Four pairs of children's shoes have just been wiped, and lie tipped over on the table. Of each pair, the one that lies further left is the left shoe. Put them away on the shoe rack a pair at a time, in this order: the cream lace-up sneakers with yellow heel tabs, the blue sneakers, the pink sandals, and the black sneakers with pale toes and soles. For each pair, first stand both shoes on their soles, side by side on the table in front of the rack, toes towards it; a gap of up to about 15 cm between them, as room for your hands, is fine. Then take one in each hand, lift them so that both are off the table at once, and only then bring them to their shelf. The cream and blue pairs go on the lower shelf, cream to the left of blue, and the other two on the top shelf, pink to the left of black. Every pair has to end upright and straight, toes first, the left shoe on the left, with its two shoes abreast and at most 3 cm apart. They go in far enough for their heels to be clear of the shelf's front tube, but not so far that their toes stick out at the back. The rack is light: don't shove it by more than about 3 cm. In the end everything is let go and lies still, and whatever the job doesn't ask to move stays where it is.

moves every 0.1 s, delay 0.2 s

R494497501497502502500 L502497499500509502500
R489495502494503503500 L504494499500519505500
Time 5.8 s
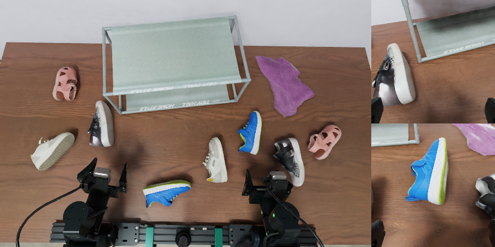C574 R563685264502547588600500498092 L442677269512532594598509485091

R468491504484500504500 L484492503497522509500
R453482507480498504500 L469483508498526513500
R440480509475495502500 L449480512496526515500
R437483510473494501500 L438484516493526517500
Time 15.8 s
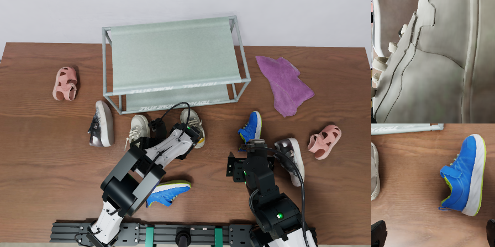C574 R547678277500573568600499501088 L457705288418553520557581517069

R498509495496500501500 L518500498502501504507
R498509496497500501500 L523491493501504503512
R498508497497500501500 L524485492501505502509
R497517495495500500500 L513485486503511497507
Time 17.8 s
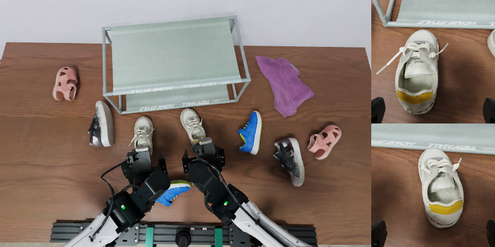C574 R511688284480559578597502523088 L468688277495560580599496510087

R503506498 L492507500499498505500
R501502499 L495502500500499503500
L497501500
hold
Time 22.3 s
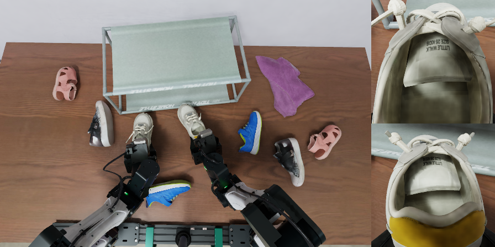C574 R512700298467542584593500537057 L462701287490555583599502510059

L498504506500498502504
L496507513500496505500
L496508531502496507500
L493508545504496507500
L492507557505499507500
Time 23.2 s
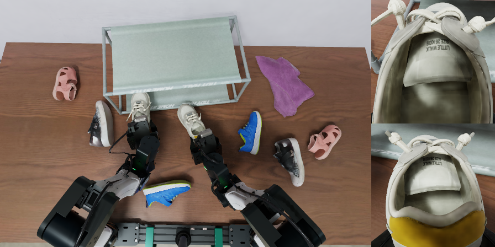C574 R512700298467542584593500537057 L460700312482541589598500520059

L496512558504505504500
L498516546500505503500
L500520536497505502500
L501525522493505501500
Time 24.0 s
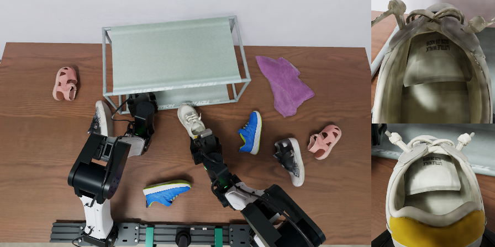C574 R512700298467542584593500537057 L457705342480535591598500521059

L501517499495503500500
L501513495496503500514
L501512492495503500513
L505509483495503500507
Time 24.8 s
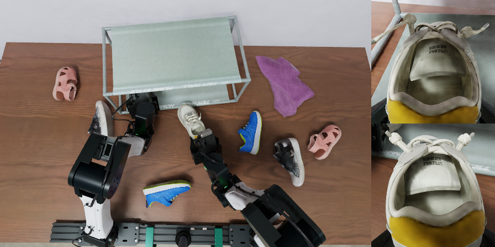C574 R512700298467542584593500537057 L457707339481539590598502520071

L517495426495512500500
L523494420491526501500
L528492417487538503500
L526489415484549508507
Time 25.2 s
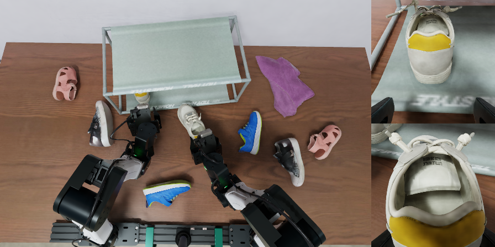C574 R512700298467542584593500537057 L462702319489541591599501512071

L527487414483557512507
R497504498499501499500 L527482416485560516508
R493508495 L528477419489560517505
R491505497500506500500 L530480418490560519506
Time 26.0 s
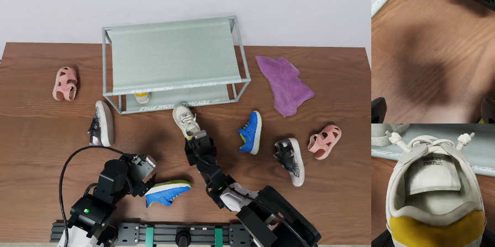C574 R506700297468541585594500535057 L468688264539578549564515425086

R452502515508530501500 L508492455496527512500
R470507536506525498500 L504497471497517508500
R485510551504518497500 L502501478497512506500
R497511563503511497500 L501503486497508503500
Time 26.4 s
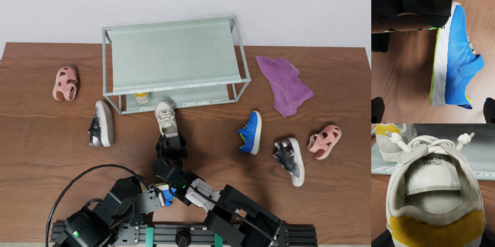C574 R483700300485538591599499517057 L472682245540587529528518406089

R503514569503507496500 L500504490497505502500
R503516567502504495500 L500505492497504502500
R499517564502501496500 L500505492496504502500
R496517554501500497500 L500505492496504501500
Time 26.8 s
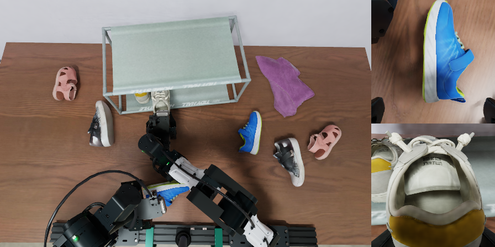C574 R478699321495533594600501505057 L473682242539588527522520405089

R497520547499500497500 L501505493496504501500
R499527533495500497500 L502504494496503500500
R500531522493500498500 L501504495497502500500
R503532512492501498500 L501503496498502500500
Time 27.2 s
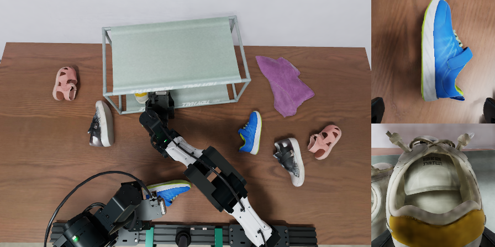C574 R476701340496531595600501504057 L472682242539588526521519404089

R504531506492501498500 L501502497
R505525503494502499500 L500502498
R507521502496502499500 L500502499
R507517502498503499514 L500502499
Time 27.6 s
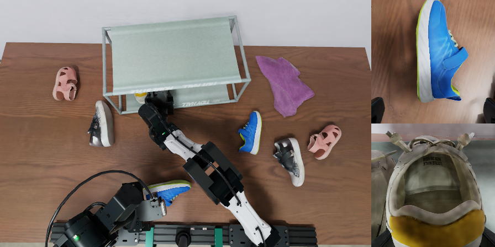C574 R475706343496538592600499505057 L473682241539589524519518403089

R508517502498503499514
R506513493498502498509
R505511482497501498500
R509508467498502498500
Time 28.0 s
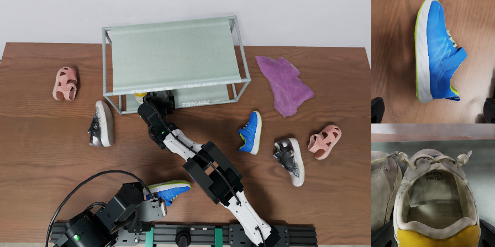C574 R475706344495538592600500505070 L473683241539589524519517403089

R513501454498503498500
R513492442499503500500
R516487436500503501500
R531487440496504501500
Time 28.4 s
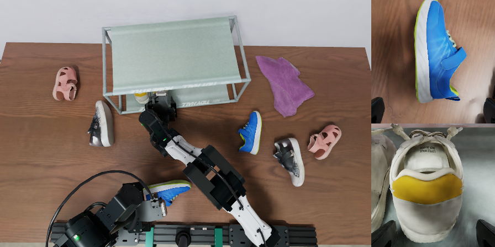C574 R477707334496541591600498505070 L473683241539589523518517403089

R544490446491505500500
R566490459486508498506
R579488470483509498506
R586489475480509498506
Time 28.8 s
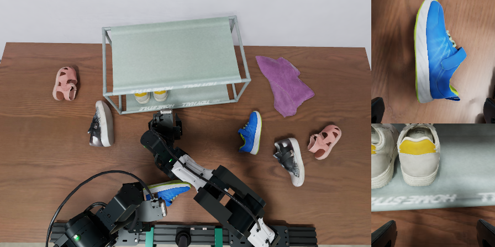C574 R484701315496547588600498506072 L473683241539589523518517403089

R585491474478508498500
R579493469477507498506
R576495467477506497500
R575492470478505498506
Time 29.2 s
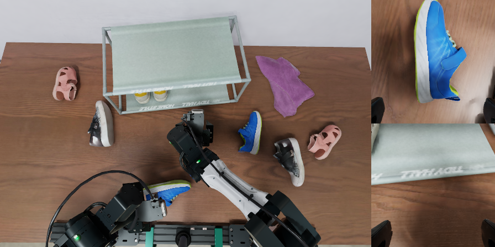C574 R512692307508565576600493496080 L473683241539589523518517403089

R574489473479505498500
R570491473479504497505
R564491474480504497500
R546492482486503498500
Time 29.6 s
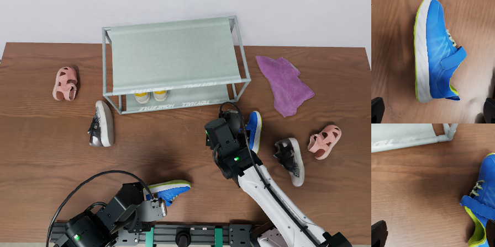C574 R540686297517581556598488487088 L473683240539589523518517403089

R532494487490503499500
R516500492494500499500
R507502496496499499500
R503503498497499499500
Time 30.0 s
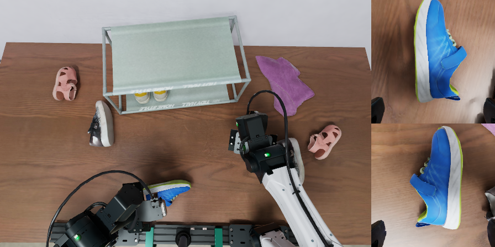C574 R556682291522588542597484482090 L473683241539589523518517403089

R503503498
R503504498
R503505498
R503504498
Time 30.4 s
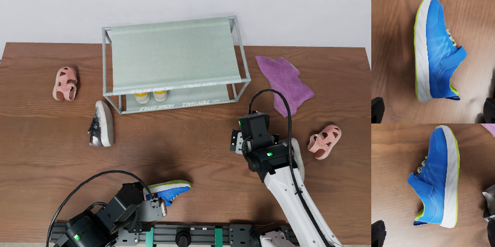C574 R556682291522588541597484483090 L473683241539589523518517403089

R502504498
R501504499
R501504500
R501503500
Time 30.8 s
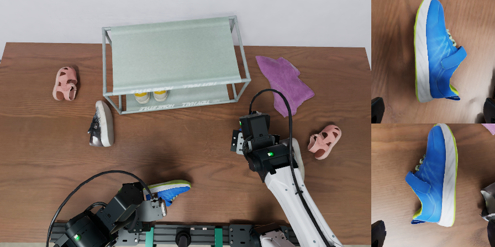C574 R557682290522589540597484483090 L473683241539589523519517403089

R500502499
hold
hold
hold
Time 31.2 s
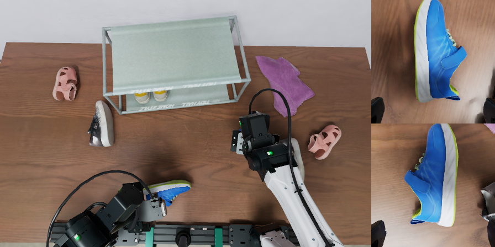C574 R557683290522589539597483484090 L473683241539589523519517403089

R500509499495500501500 L496509501498497506500
R499518499491501503500 L493518503497494512500
R502529498484502504500 L491532502496493520500
R503534497480503505500 L491539502496493524500
R506540494480503504500 L494541504497495520500
R507545490483502504500 L496539506498496515500
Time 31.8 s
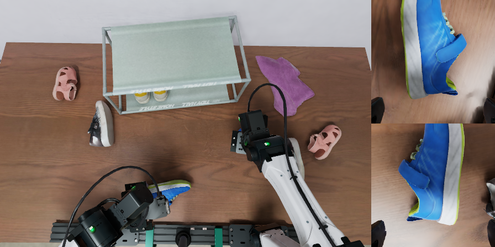C574 R558690289522594526597482484090 L472690239524595518518514403089

R507541493489501503500 L498534508500497508500
R506537496495500502500 L500531509501497503500
R504531494497499501500 L500522508
R503525491496499500500 L499516505
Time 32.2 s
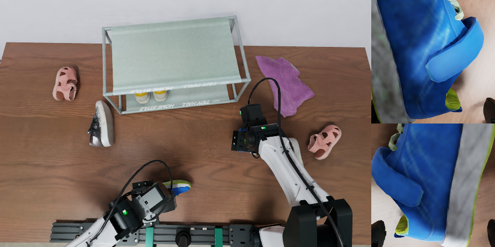C574 R561703289520597511597482483090 L471704241508599515518513403089

R502517491497500500492 L500507505501499500492
R502513491497500500492 L500503505501499500492
R502510490497500500460 L500501505501499499460
R502509491497500500463 L500500504501499499462
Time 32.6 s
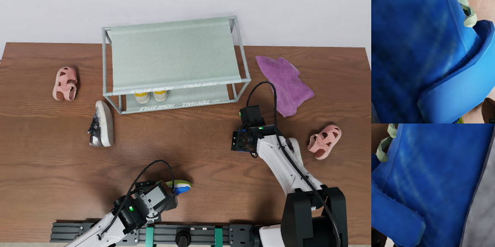C574 R561708290520597511597482483084 L472710241508599515518513403084

R502509491497500500480 L499500503501499499471
R500509490497500501482 L500500503501499499471
R500508491498500501482 L502498504501499498471
R500506493498500501482 L504496505
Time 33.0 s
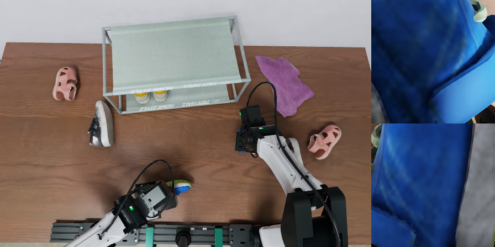C574 R562708290521597511597481483060 L472710242507599516518514403072

R500493499500500501490 L508484507503500496490
R499480504503500501490 L512472509505501494490
R499469506504500501490 L513461508505502494490
R498458508505500501490 L516454510505502494490
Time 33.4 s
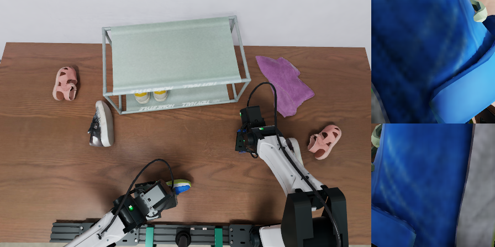C574 R562708289520597511597482483060 L471709241507599515519513403072

R498458514507500501490 L514461508504502495490
R498463517509500501490 L511470507504501496490
R499474513508500501490 L509479506503501496490
R499480510507500501490 L509483506503501496490
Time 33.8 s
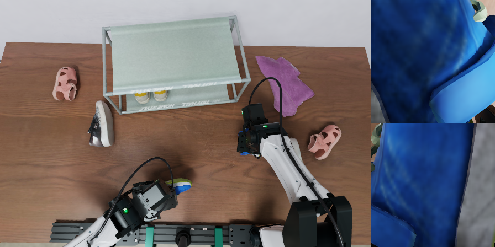C574 R562702288520598507597482484060 L472701242508598516519514403072

R499481511507500501490 L510484506504501496490
R499482510506500500490 L510484506504502496490
R500482511506500500490 L510484506504501496490
R500484510506500500490 L510484506504501496490
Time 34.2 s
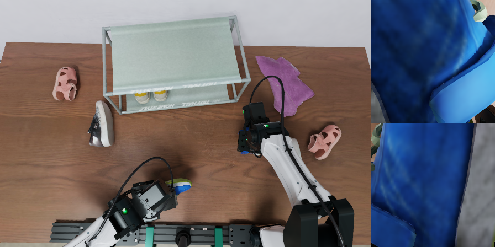C574 R562700288519598508597482484060 L472700242508598516519514403072

R500490506504500500490 L508488505503501497490
R501496503 L504494503
L501498501
hold
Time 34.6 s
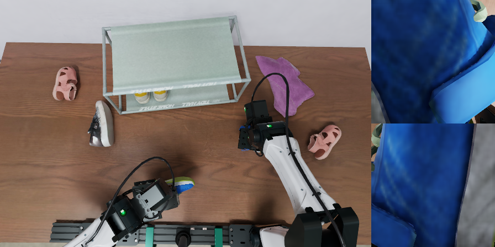C574 R561696290519597513597484483060 L474696244512598518519516403072

hold
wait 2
R488505494498495510504 L504502500494496498504
R475510488497490521500 L507505501487492497500
R455506488499482540500 L514505508478481492500
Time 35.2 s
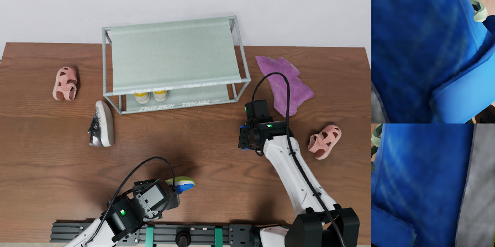C574 R561696290518597513597484483060 L474696244512598519519516403072

R439502487502476554500 L519505513471472488500
R430498492503471564500 L525502519466465482500
R426493495504469570500 L528500522464461478500
R430498495499470569500 L529498523464458475500
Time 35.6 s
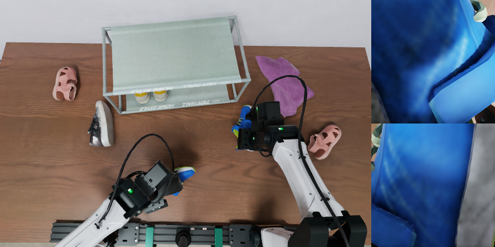C574 R553696291483597516598518496060 L478697249515599503539497408072

R435501494496473566500 L531497524464457472500
R445503495494479553500 L530499521465456471500
R455505496494485541500 L527501518464454470500
R470510493495492526500 L525502517466453469500
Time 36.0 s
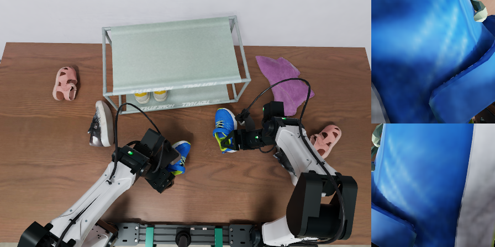C574 R536700289429570497569571513060 L484698260538591484569460440072

R480516489495497516500 L521506516465453469500
R486512490496499510500 L517512511469458470500
R488510490495500508500 L514517511473462472500
R489510489495500507514 L511520502480474477500
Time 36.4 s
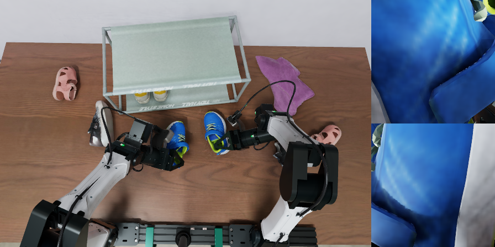C574 R530704288416553487552585513060 L493698274571570497568429481072

R489510489496499506500 L508526494484484483500
R495507493498500506506 L503529486488493491500
R500505498500500505500 L499528484491499496500
R508502499500499504504 L499521483493502498500
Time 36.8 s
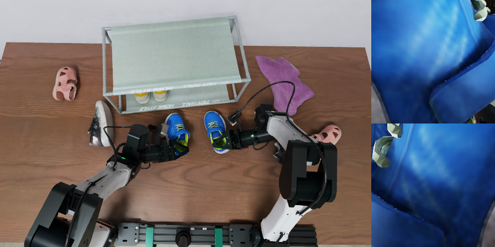C574 R530705289415551488550586514073 L498701282585549517550414499072

R514498500501499504505 L498518484494502499500
R523490500498502502511 L497517483493501500514
R526484498496504500509 L496516483493501500508
R521489488495511491508 L491509486496501500507
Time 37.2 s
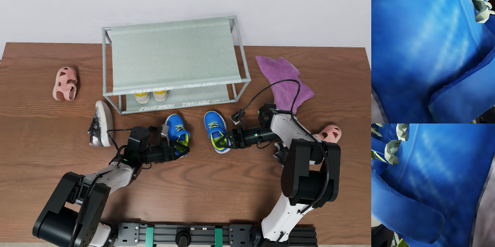C574 R534703290415551488549586515078 L499704282587547518548412499074

R514495479496516483500 L486505489498500500500
R505498471505523472500 L479500488499500500500
R500505469513527465500 L472496486500501500500
R500505471521528462500 L466495487501498504505
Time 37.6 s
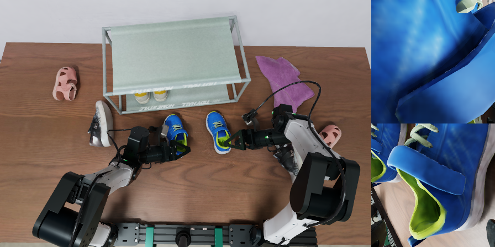C574 R542699289422562503562577516088 L498703282587546518547412500083

R504506474527528461500 L464495489502495508505
R509504478531525464500 L469498490506486519500
R511501481533522466500 L473503493509478529500
R509502486526516474500 L479497499516470537500
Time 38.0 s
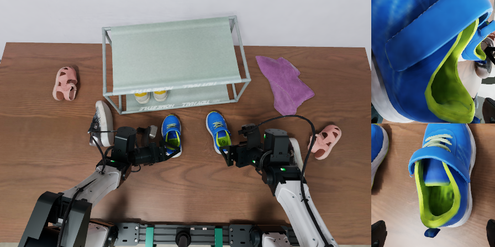C574 R539692285455575549589536527088 L489700281583552522553415504087

R509505489518512481500 L481493505520463542500
R508511490509508487500 L482494503523463545500
R504514489504504492500 L480496503525463546500
R503517490500502496500 L483487507529468543500
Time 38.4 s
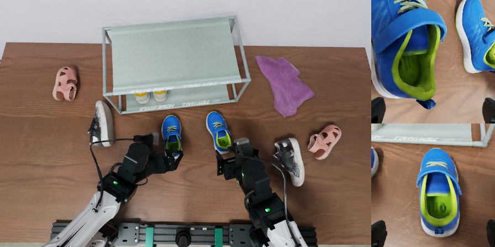C574 R537686282477560577597505525088 L490694277555569547578438499087

R501518491497500498500 L487480507531472541500
R501519491496500499500 L488484506526479536500
R500518491496499499500 L491487505522485529500
R500519491496499499500 L491494504514490519500
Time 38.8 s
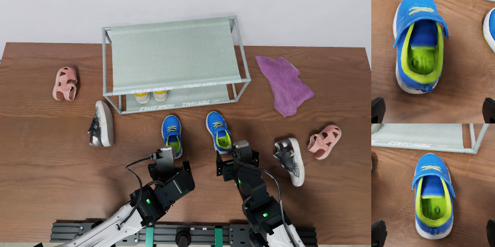C574 R538686282482557580597500522088 L492692273511571570598479505087

R499519491496499499500 L493500502507495513500
R499515492496499499500 L493503502504496507500
R499509496 L494504501502497504500
R500505498 L494505501502498503500
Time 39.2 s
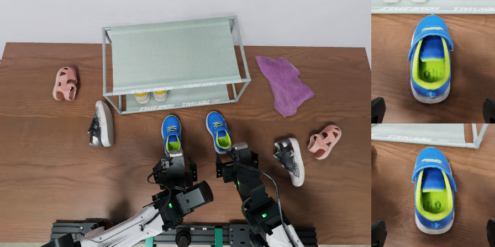C574 R537688281481558579597500523088 L492690273493562578599498510087

R500504498 L494505501501498503500
R500502499 L494505500501498503500
L495505500501498503500
L495505500501499503500
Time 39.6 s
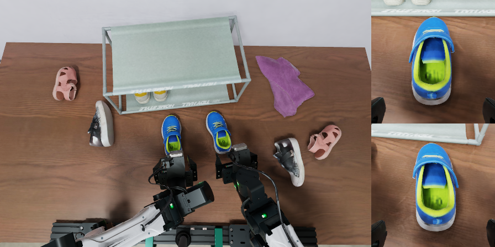C574 R537689280481559579597500523088 L492690274492561579599499511087

L496504500
L496503499
L497504499
L497504499
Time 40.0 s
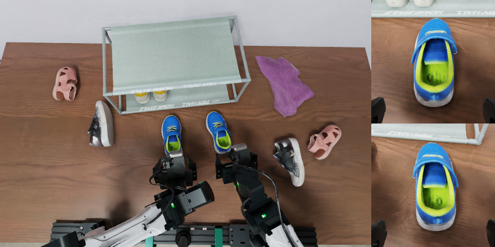C574 R537689280481559579597500523088 L491690274490559580599500512087

L497504499
L498504499
L498503499
hold
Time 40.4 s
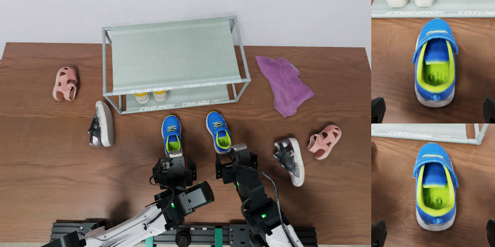C574 R537689280481559579597500523088 L491690274489559580599501512087

hold
hold
hold
R503508500499500499500 L496502499499500502500
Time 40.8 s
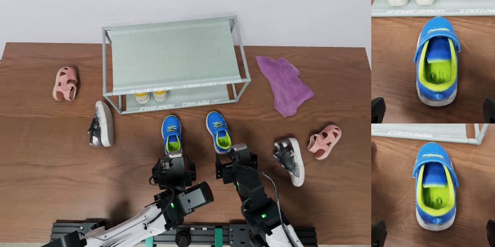C574 R537690280481559578597500523088 L490691274489559580599502512087

R506517501497500498500 L492505499499500504500
R504526503499499499500 L488512504501499507500
R503531506502497499500 L485517510503499509500
R502535507504496500500 L487525517507500510500
R502538508504495500500 L487531522510501510500
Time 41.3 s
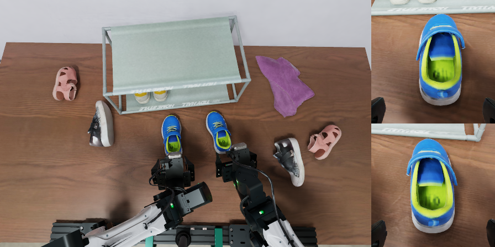C574 R538694282482558580598500522088 L489693274488559580599504512087

R502537508504496499500 L489533522509501510500
R500534508504496499500 L488533520507501511500
R498526512504497500500 L491526517505500507500
R497520516504498500500 L492522514503500506500
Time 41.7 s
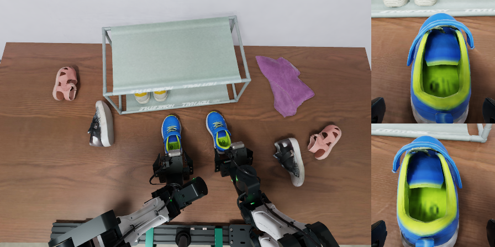C574 R538704287479548585597501524088 L489704281488549587599502512087

R496511515504499500500 L494514511502499504500
R496504515505499500500 L495510508501499503500
R497499511504499500483 L496505505501499501484
R498497508503499500483 L496502504501499501484
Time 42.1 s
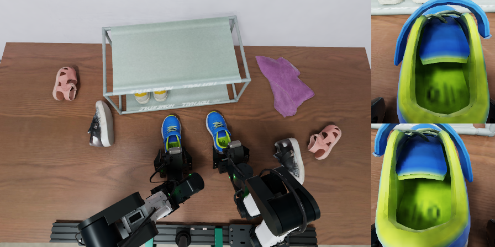C574 R537711291478545586597501525088 L488710285488544589599503512087

R498495507503499500470 L496501503500499501471
R498495507503499500478 L495501502500499502478
R500495507503500500490 L495501502500499502490
R500495507504500500491 L495502502500499502491
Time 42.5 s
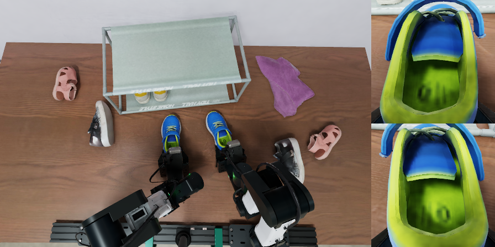C574 R537711291476545586597502526060 L488711285488543590599502512060

R498490506504499500491 L500496503501499500491
R497486503504499501490 L505491504501500498491
R496477500504498501490 L508483503
R495469499505498501490 L511475503
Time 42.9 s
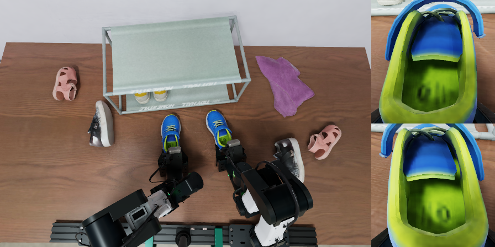C574 R537711292476544587597501526059 L488711286488543590599503512060

R496468497504498501490 L512468503502501497490
R498472495501499500490 L513464505503501494490
R499482495 L515467506505501493490
R498485499504499502490 L516474506505501493490
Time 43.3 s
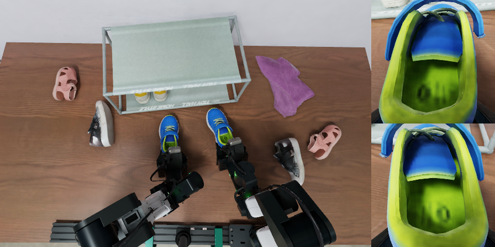C574 R537705292477544587597500526059 L486709285485545588599509512060

R497492500503499501490 L515481505504501494490
R497496498 L514482505503501494490
R498498497 L514482505503501494490
R498497498 L514482506504501494490
